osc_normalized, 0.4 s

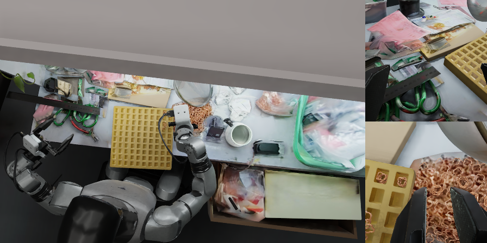R 331 -93 70, 55 26 -80, 43 -90 0, 21. L 163 276 174, 88 -38 -27, -39 -92 4, 82. Camera 248 -124 1011, 6 2 -100, 29 -96 0

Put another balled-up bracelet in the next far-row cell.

[0.001, 0.013, -0.059, -0.002, 0.001, 0.000, 0.48, 0.000, 0.000, 0.000, 0.000, 0.000, 0.000, -1.00]
